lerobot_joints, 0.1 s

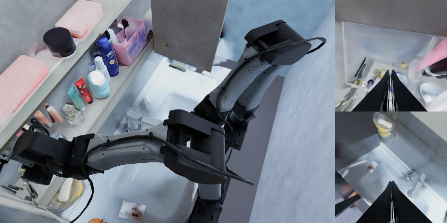R joints 52 81 20 13 15 -2, 222 69 378, 60 36 -71, 67 -71 20, 2. L joints 18 100 70 -4 2 1, 484 308 531, 80 23 -56, 28 -96 0, 7. Camera 66 333 1133, 21 -46 -86, -91 -41 0
{"right_j1.pos": 52.1, "right_j2.pos": 80.7, "right_j3.pos": 19.7, "right_j4.pos": 13.4, "right_j5.pos": 14.7, "right_j6.pos": -1.6, "right_grip.pos": 2, "left_j1.pos": 18.3, "left_j2.pos": 100.2, "left_j3.pos": 69.9, "left_j4.pos": -3.7, "left_j5.pos": 2.1, "left_j6.pos": 1.1, "left_grip.pos": 7}

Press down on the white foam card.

{"right_j1.pos": 50.5, "right_j2.pos": 89.2, "right_j3.pos": 18.0, "right_j4.pos": 25.3, "right_j5.pos": 10.5, "right_j6.pos": -6.7, "right_grip.pos": 2, "left_j1.pos": 18.5, "left_j2.pos": 92.7, "left_j3.pos": 63.8, "left_j4.pos": -5.5, "left_j5.pos": 2.2, "left_j6.pos": 1.2, "left_grip.pos": 3}
